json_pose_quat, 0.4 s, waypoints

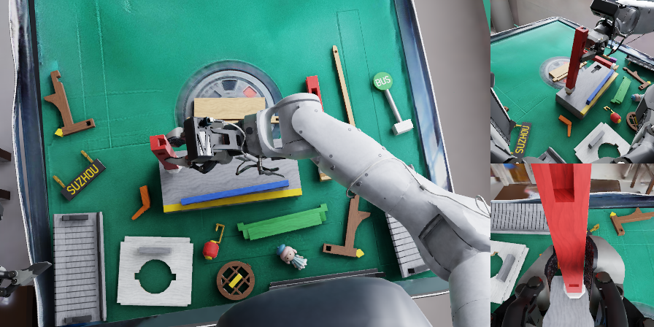R 420 145 200, -1 97 -25, 100 0 -1, 26. L 301 358 330, 61 -80 -3, -78 -60 16, 120. Camera 216 33 1147, 17 -2 -98, -13 -99 0
{"right": {"position": [0.420, 0.145, 0.200], "rotation": [0.438, -0.559, -0.557, -0.431], "gripper": 0.026}, "left": {"position": [0.301, 0.358, 0.330], "rotation": [0.360, 0.667, -0.265, 0.596], "gripper": 0.120}}

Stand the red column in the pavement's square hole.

{"right": {"position": [0.422, 0.144, 0.190], "rotation": [0.435, -0.561, -0.559, -0.429], "gripper": 0.000}, "left": {"rotation": [0.359, 0.668, -0.264, 0.596], "gripper": 0.121}}
